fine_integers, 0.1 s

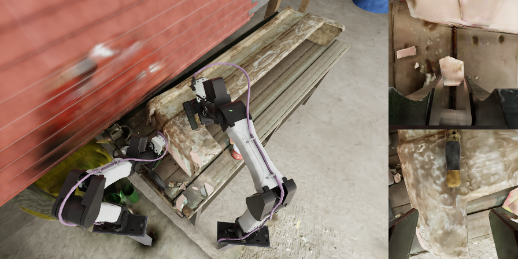R 357 -43 306, 59 40 -70, 57 -82 0, 86. L 288 145 34, 53 -44 -72, -63 -78 0, 26. Camera -126 -36 965, 54 2 -84, 7 -100 3
35694,-4308,30578,-25853,-8092,-10799,8561,28794,14547,3361,25488,-9020,10194,2590

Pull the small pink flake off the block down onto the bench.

35692,-4311,30582,-25841,-8087,-10811,8672,28932,14586,3459,25481,-8993,10279,3964
